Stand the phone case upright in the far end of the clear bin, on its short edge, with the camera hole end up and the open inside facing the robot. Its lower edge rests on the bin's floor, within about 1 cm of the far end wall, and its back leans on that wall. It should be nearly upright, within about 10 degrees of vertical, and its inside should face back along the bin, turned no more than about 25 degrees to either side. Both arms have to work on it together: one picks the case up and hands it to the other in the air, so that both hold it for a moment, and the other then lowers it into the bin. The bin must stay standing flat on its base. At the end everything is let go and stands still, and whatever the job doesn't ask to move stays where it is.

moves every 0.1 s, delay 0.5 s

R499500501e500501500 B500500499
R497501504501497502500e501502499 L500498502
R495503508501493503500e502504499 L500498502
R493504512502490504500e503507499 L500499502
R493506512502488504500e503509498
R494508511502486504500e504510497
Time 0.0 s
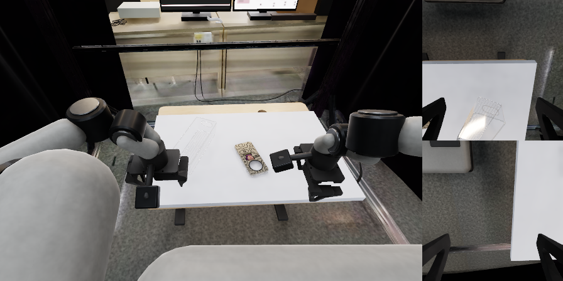C546 R559615321501600502499498600089e613528266 L468614320502600502400502498089e408559259

R498510510502484504500e504511496
R500512508502483503500e505511496
R503515504501482501500e504512496
R505516500500480499500e504513496
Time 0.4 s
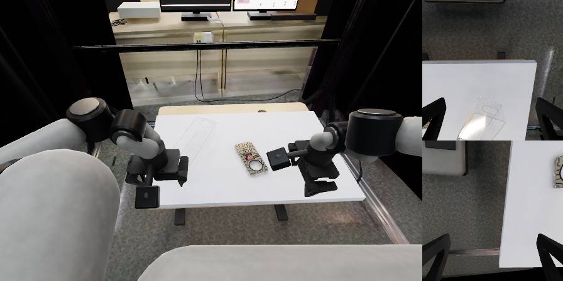C546 R556616326495600506486493599089e614530266 L468614320502600502400502498089e408559259

R509517498499480498500e504513495
R513519494498480497500e504512495
R516520490498481495500e504511494
R518519488497482495500e504510494
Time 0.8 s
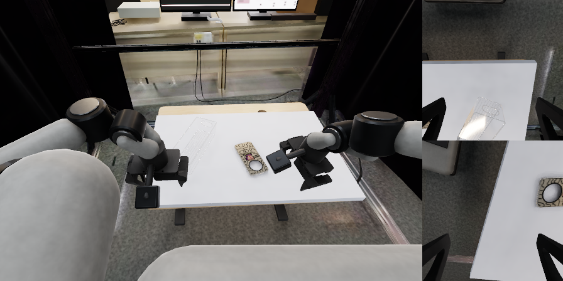C546 R554620331489599508459488590089e615535265 L468614320502600502400502498089e408559259

R518519487497483495500e503509495
R520517487497486494500e503507495
R517514487496488495500e502506496
R514510491497491496500e501504497
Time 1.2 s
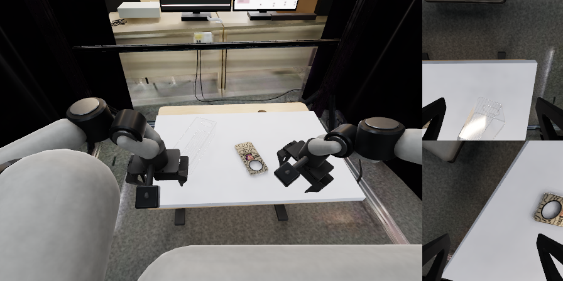C546 R559627330491599505435490575089e617540264 L468614320502600502400502498089e408559259

R510506494498495497500e501502498
R505503496499497498500e501500498
R503500498
R502500498
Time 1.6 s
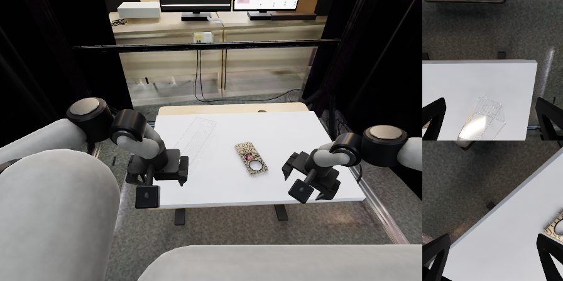C546 R564632327496600501422496563089e617543262 L468614320502600502400502498089e408559259

R502500498
R502500498
R501500498
hold
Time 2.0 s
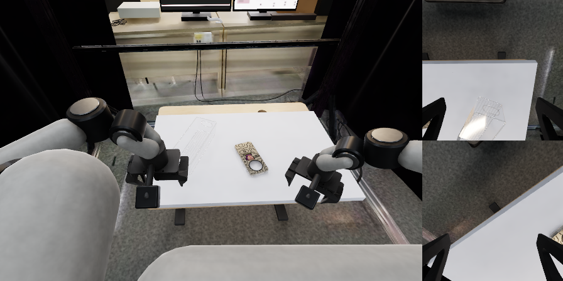C546 R566634326499600500419499559089e618544262 L468614320502600502400502498089e408559259

B500505500
B500510500
B500514500
B500517500
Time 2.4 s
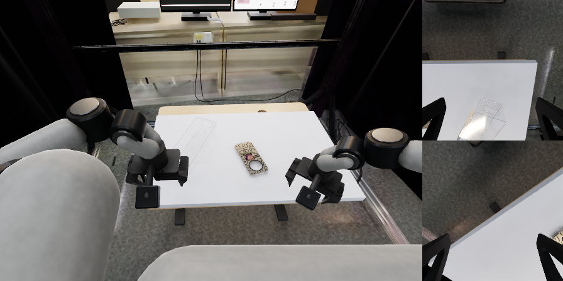C546 R567634326499600500419500559089e618544262 L468614320502600502400502498089e408559259

B500518500
B499518500
B499518500
B499518500
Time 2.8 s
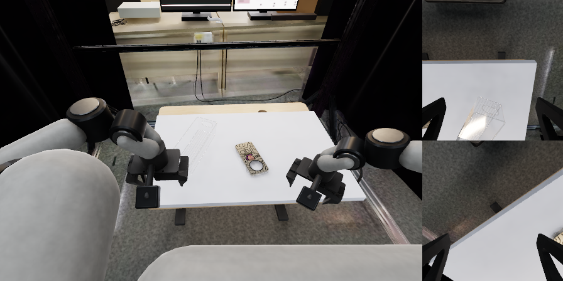C546 R566634325500600499419500559089e617544262 L467614320502600502400502498089e407559259

B499518500
B499518500
B499519500
B499519500
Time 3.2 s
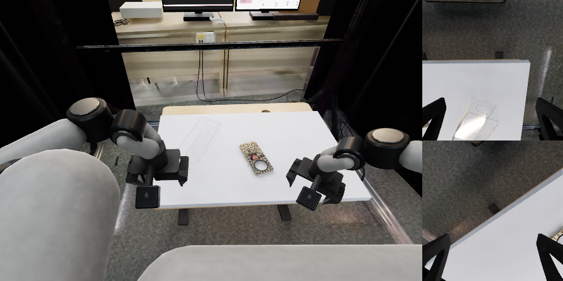C546 R567636328500600499419500559089e618545264 L468616322502600502400502498089e408560260

B498519500
B498518500
B498518500
B503514500
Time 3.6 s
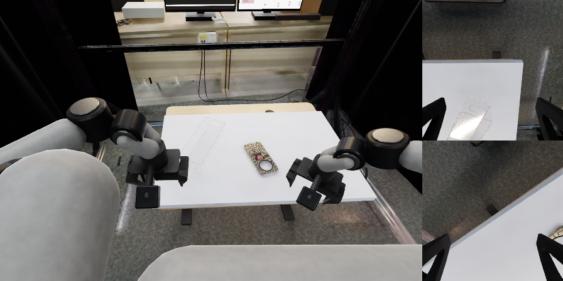C546 R567637327500600499420500560089e617546263 L469617322502600502400502499089e408562261

B508511500
B513508500
B517506500
B519506500
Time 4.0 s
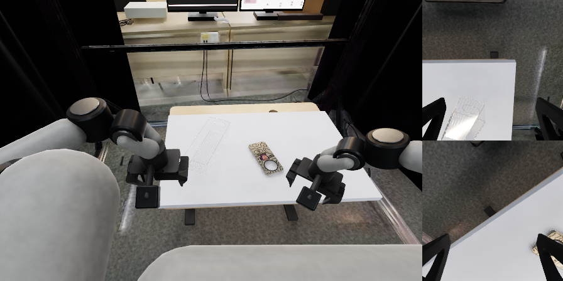C546 R568638327500600499420500559089e619547263 L470618322502600502400502499089e409563261

B519506500
B519506500
B519506500
B519505500
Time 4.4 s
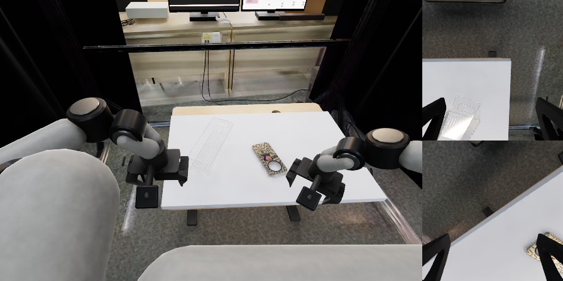C546 R568634327500600499419500558089e620544264 L470615321502600502400502497089e410559259

B519505500
B519505500
B518505500
B518506500
